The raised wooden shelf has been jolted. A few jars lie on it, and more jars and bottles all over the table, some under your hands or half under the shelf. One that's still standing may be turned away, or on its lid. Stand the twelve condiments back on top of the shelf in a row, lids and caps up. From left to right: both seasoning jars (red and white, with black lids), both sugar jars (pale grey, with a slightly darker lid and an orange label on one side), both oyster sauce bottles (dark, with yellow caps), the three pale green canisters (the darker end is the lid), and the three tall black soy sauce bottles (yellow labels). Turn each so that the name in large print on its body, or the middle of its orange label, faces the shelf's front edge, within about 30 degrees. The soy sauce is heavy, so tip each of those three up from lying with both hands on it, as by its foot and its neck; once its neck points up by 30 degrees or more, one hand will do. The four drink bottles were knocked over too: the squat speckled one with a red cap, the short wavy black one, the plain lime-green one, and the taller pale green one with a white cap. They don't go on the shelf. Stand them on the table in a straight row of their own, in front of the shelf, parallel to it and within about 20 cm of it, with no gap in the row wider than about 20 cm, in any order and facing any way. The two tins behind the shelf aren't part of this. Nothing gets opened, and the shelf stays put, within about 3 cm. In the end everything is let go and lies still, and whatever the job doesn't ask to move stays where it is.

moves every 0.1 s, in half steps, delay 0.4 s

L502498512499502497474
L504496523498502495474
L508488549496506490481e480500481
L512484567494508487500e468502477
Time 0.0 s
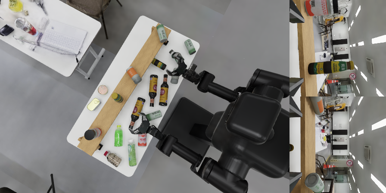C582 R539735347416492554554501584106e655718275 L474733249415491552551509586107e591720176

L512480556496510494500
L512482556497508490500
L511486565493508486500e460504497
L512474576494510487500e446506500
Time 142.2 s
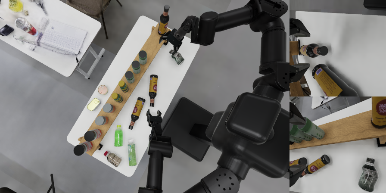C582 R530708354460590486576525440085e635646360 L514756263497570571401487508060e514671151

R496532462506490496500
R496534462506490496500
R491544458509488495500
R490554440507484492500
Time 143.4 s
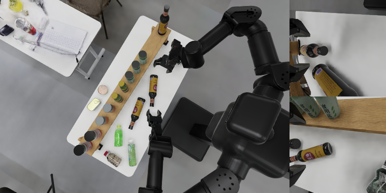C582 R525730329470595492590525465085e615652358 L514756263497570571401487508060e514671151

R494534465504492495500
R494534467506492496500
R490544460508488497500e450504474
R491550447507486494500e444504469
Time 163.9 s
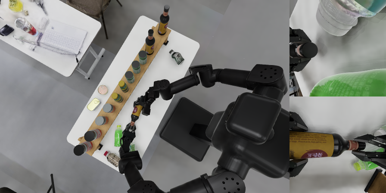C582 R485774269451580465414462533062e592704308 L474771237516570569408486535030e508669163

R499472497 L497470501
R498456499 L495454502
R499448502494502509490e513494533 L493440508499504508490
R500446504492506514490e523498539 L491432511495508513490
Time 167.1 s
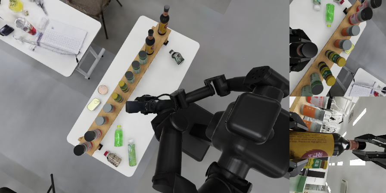C582 R492720275407467518525481595062e620719296 L488687269447584512501486599030e518598189

R495484496498500506490 L500484506500502506490e523482512
R497490497 L498488506e520486510
R499492497 L496490505
R499492497 L497492503
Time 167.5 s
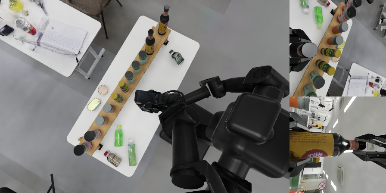C582 R491713276415457530536493593062e612718294 L491680273438577511512496599030e528589197

R499492497 L497492503
R499492497 L497492503
R499494497 L497492503
R499494497 L499494504
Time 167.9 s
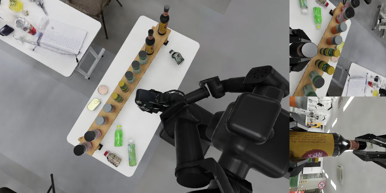C582 R490712276415457531537494593062e610717293 L491679273437577510512496599030e531587198

R501496498 L499496504
R501498496 L499496504
hold
hold
R500500500500500500524 L499500502
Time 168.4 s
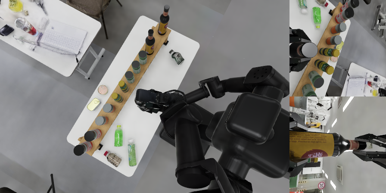C582 R490712276415456530536494593062e610717293 L491679273436576511512496599030e531587198

R499500502500500500524 L500500500
R500504504501500498519
R500510506501502498505e487492527
R506514507e487490532 L497502503e508496507
R508512501 L492504510500504500490e509496510
R527524498 L480504522500510500490
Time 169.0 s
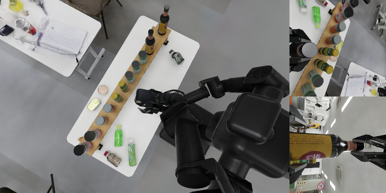C582 R490710275416455529535495593082e610717294 L491678273436576511512496599030e531587198

R542534493 L471506529501512498490
R553544491500500494500e533506520 L469510535501512498490
R556542490500500494500e535506525 L469512533501512498490
R540530501503494488500 L478510523501508498490e501502518
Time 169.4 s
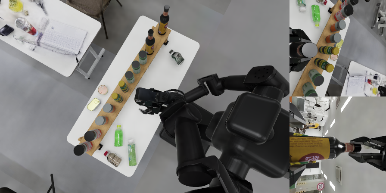C582 R492711275416455529535495593084e609716297 L490679275437576513515496599030e532587200

R526520510502488484500 L485506511499504497490e509496516
R510506528501482481500 L492502503
R497498535501478477500 L492498499
R488486545503478475500
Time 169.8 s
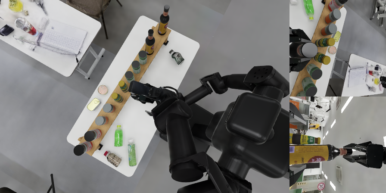C582 R502716272414456528534494594084e616717301 L484680283439577520525494597030e529589202

R485482548505476476500
R486480546505476476500
R486482546503476475500
R487482542503476477500 Le509494506
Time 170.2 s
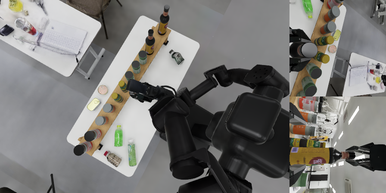C582 R503716274406470513517491598084e624715313 L483681284440577521526495596030e530588203

R487484542504478478500 Le510494506
R485484542505478476500
R485484542505476476500
R486482540504476478500
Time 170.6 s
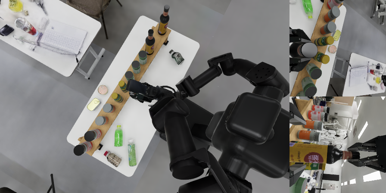C582 R500712280401487492494489599084e628707328 L483681284440577520526495596030e530588203

R486484540504478478500
R488486536505478476500
R488488534505478476500
R489486532504478478500
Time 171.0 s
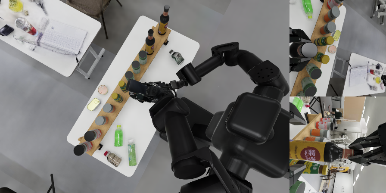C582 R498709285404504472472491596084e628698340 L483681284440577520526495596030e531588204

R488490534503478477500
R483494526502480479500
R477498519503484482500
R468506500503490486500
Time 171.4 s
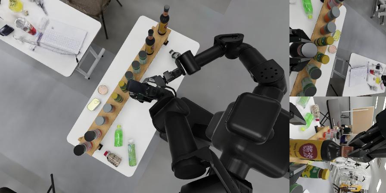C582 R497706288414521454452496588084e624688347 L483681284440577520526495596030e532588204

R460514488501494492500
R461518478
R467520485
R475518488
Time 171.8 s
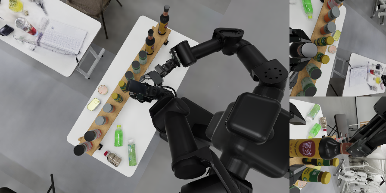C582 R494706290426533441439503579084e617683349 L483681284440577520526495596030e532588204

R481516494
R482514497
R483512500
R487512501
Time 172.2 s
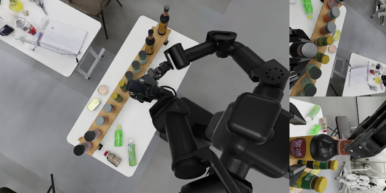C582 R488708285428534439436504577084e609683345 L483681284440577520526495596030e532588204

R487512501
R487512501
R488510502
R490510503
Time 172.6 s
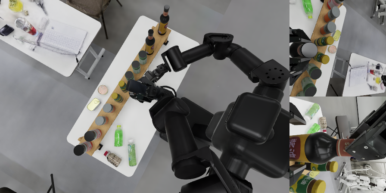C582 R485709283428534439436504577084e606684343 L483681284440577520526495596030e532588204

R493508506501504498460e497510492
R494508509501504498460
R499508508499502497465
R501506503499500497476 L501498503
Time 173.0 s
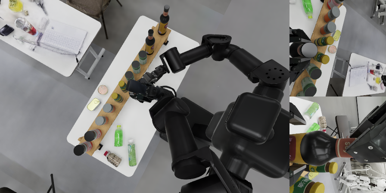C582 R483710281428534439436504577084e604685342 L483681284440577520526495596030e532588204

R501506503499500497476 L501498503
R501506503499502497476 L501498503
R501506503 L501498503
R500506504
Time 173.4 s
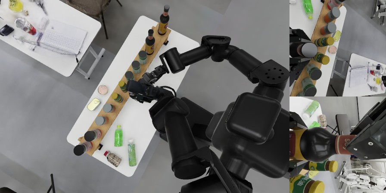C582 R482710282428534440437503578062e603686341 L483681283440577520526495597031e532588204

R500506504
R499504502
R499504502
R501504503
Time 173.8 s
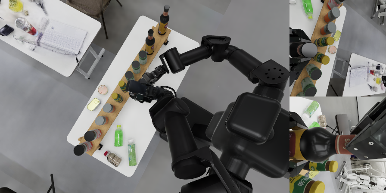C582 R482711282428534440437504578062e604686341 L483681284440577520526495596031e532587204

R501504503
R499504502
R499504502
R501504503
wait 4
R499502502 L500500500500500500524
R499500504 L502500501500500500524
R497492501 L504506495498498499519
R491466496498498510490 L505516487495498496505
R491464496498498510490 L509510489
R493468497499498508490 L510500491
R494474498 L522478489
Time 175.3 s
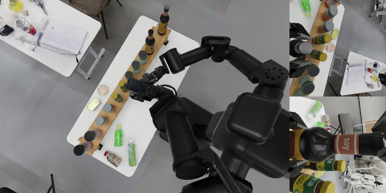C582 R483716283429538441438506578062e604687341 L482678285439576522526493596050e532587204

R494480498 L534462486
R496490499 L535468477500496500500
R499496497 L531480467500492500500
R507494505500504500490 L517510453501484498529
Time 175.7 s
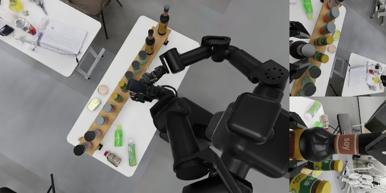C582 R482713282428536441438505578062e604687341 L484678284440577520525495597053e533586203

R513492512500506500490 L503534443501478498529
R512498513 L501536455499484497519
R520500525500510500490 L497542458499486497500e472518495
R531494536500516500490 L492550449499480497500e464524498
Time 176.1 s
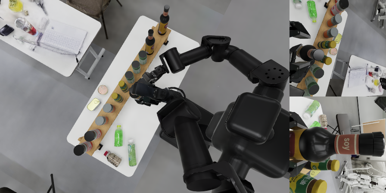C582 R482711282427535441438504578062e604686341 L490674278439577518521494598058e536583198

R539492544500516500490 L497562443499478493500
R526498528501510498490 L499538465498488495500
R529496531501512498490 L497536464499488497500
R541490542500518500490 L493546454501482498500
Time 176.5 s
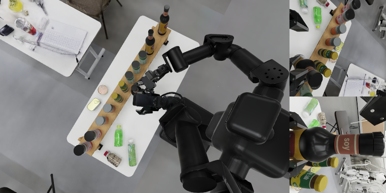C582 R485709286424534445442503582062e608686343 L488680269437577510507493599081e534585197

R549488556502522501490 L495560442498478495500e458536503
R533498535502514501490 L497538464497486497500e467528497
R532496534502514501490 L501540466498488495500
R539492548500518500490 L496546455501482496500
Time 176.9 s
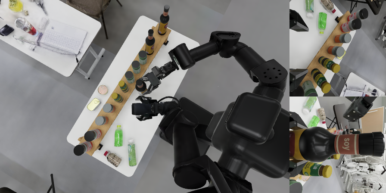C582 R491706293418533453451503587062e617685347 L487688261437578503495492600081e529588198

R544490561502522501490e563492508 L495558442500478496500
R528498537502514501490e540500501 L500538463497488497500
R527504535500514500490 L500538463497486497500
R533504552500520500490 L493546454501480498500
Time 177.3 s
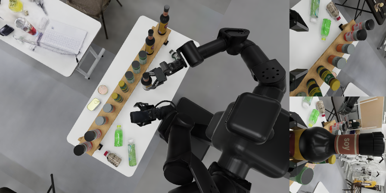C582 R499704301413533463462502592062e627683350 L485696253439579496483492598081e523594199

R539502570502524501490 L496556447500478496500
R538506567502522501490 L496556445498478495500
R536508566500522500490 L496554447500476496500
R535510568501524498490 L493552448500476496500
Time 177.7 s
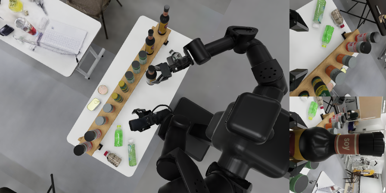C582 R505702310409532474473502596062e637682351 L483704244440579489471492595081e518600199

R524508542503514499490 L499532471500486496500
R522508541502514501490 L499530471500484496500
R529506557502520501490 L494538461501478498500
R536510572503524499490 L495548453501474496500
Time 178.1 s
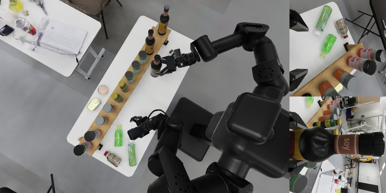C582 R512702324405531490490501599062e647677353 L482714233445581479455492589081e511609198

R522508541501514498490 L500532472500486496500
R520510541500512500490 L498530473499486497500e493518501
R526508558502518501490 L494538461501478498500e490528498
R531514577504524500490 L493544454499474497500
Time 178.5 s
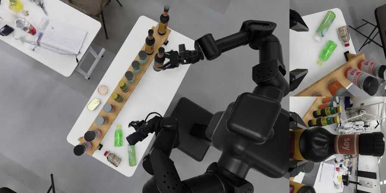C582 R517702335405530503503501600062e653673353 L480721226449582473443492582081e507616196

R526520575503524499490e519496495 L493546452500474496500
R522524574503522499490e516504493 L495548455501474496500
R522524574502522501490 L495546453501474496500
R520526575502522501490 L497544458500474496500e494528493
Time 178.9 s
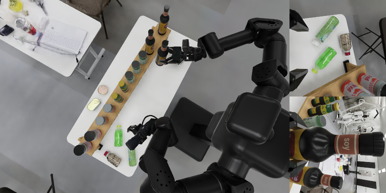C582 R521703345405529514514501599062e657670353 L479728219455583466432493573081e505623194

R517526576503522499490 L497542460500474496500e496522500
R515524575502522501490 L491538464501476498500
R508514544502512501490 L498524473501484498500
R505518545503512499490 L500522478501482498500
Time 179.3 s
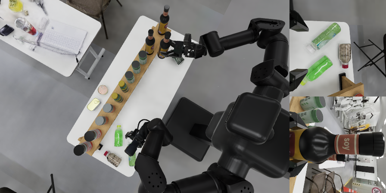C582 R525706359408528528530500595062e659670352 L477737210464584459420494559081e502631190

R506520561502516501490 L499524476501476498500e498512506
R508520572502520501490 L499528471500476496500e499510508
R488518566502516501490 L493524475499474497500
R473516562502512501490 L499528471500470496500
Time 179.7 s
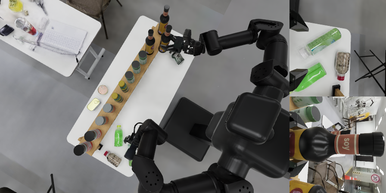C582 R527710371412527539541500591062e659672351 L476743204471585455412495547081e501636189

R474510548502508501490 L500522478501476496500
R473512534 L499522480501478498500
R472518527 L501522481501476496500e500508511
R473518524 L501520481501478496500e499502513
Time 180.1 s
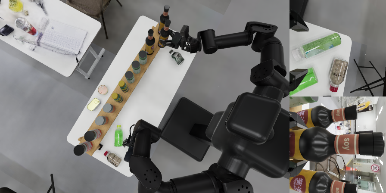C582 R526715383417527549551501586062e656677350 L475748198482585451405496529081e501639189

R479512520 L493510486500486500500
R486514514 L496510488500488500500
R493518508 L503514488499486497500
R495518507 L502512490501486498500
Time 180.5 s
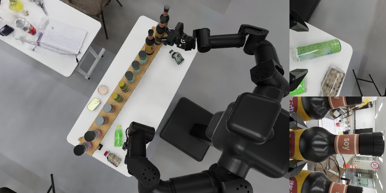C582 R520718390418526551553501585062e649683349 L475753194493586450401499512081e500643189

R495514507 L501510492501490498500
R495512507 L501510492501490498500e501500509
R495512507 L502512490501488498500e500502511
R497512507 L495506491500492500500
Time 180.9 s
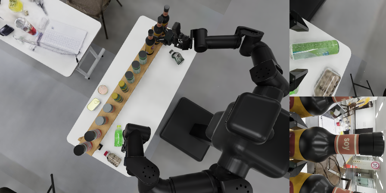C582 R518721392418527551553501585062e646685348 L474755192497586449400499503081e500644190

R500508506e497512492 L500504496
R501508503e500510494 L505504498
R504508501 L504502500
R506508502 L504502500
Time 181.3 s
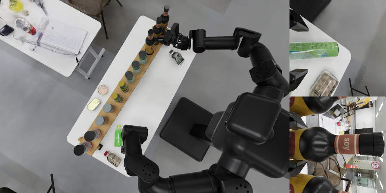C582 R516723393418526551553501585062e644687348 L474757190502586449400499495081e500645190

R506508502 L504502500
R504508501
R504508501
R504508501
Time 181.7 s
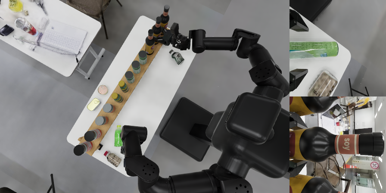C582 R516723393418525551553501585062e644688347 L474757190502586450400499495081e500645190

R504506501
R504506501
R504506501
R504506501
R502504501
R502504501
R502504501
R502504501
R502504501
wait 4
R500502500500500500515 L499510493500498500500
R499500502500500500515 L498518488500496500500
R500498500500500500513 L499538476498494499500
R496492494 L500552468498492499500
R499490491 L505560461498494499500
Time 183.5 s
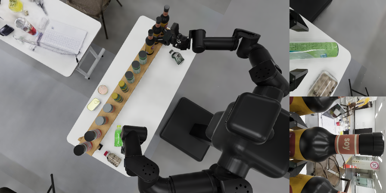C582 R516723393418526551553500585063e644688347 L474757190503586450400500494081e500646190

R503490488 L502560462
R515484480 L503550467
R526476474 L502538473
R537474467 L500522483
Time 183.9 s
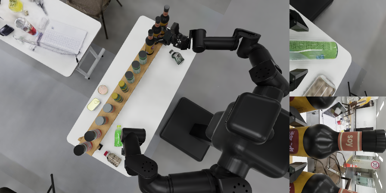C582 R517724394419527552554499584076e644688347 L474766185505586450400500490081e500651190

R543474463 L498512488
R544474461 L497504497499498502460
R545474462 L497502497499498502460
R526484474 L498500499500500500464
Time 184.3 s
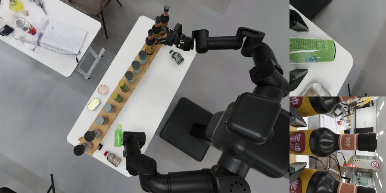C582 R522722391419526552554499584076e650685348 L475775180506586449401501490081e501658189

R505494487 L497498501502500501482
R495492491 L497500501502500501488
R494490493 L497500501500500500488
R494490493 L499490502500500500488
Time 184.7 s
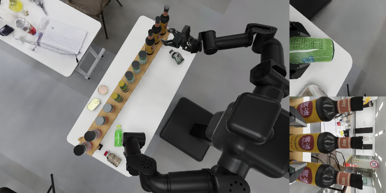C582 R531718385419526552554499584076e658678349 L475776178506586449401500489049e501659189

R494490493 L499482502
R495494496 L498462499
R496496499 L499454497
R496496499 L496462500
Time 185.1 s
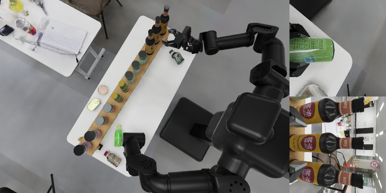C582 R532718385419527552553499584076e659677349 L475776179506586449401500489046e501659188

R496498499 L497470501
R499500497 L501470498
L501472498
L499478497
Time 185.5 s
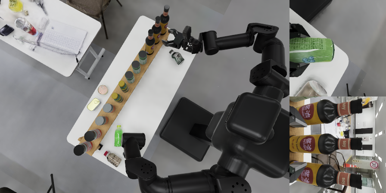C582 R532717384418526552553500585076e659677349 L475769179506586450401500489046e500654186

L501482498
L501486498
L501486498
L501484498
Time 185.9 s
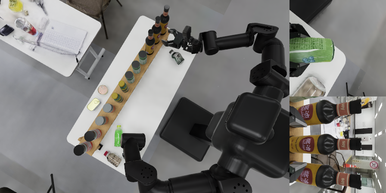C582 R531717384418526551553500585076e659677349 L475764179506586450401500489046e500650185

L501484498
L501490498
L501494498
L501496498
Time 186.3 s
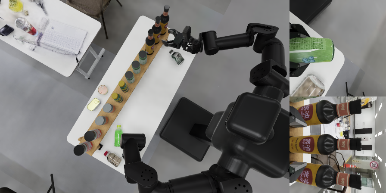C582 R531717384418526551553500585076e659677349 L475762179506586450401500489046e500648184

hold
hold
hold
hold
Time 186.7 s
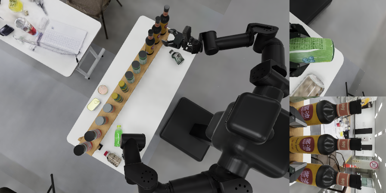C582 R531717384418526551553500585076e659677349 L475760179506586450401500489046e500646183

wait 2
R504504500499500497517 L503500510504500501490
R510510497496500494516 L506500522506500500490
R520522493488502487511 L511498548515502500490
R525528491486504481500 L514498568521502502490
R517516494491502485500 L510498556516502502490
R518518492490502487500 L509498558517502500490
R525524493487504484500 L514500566522502500490
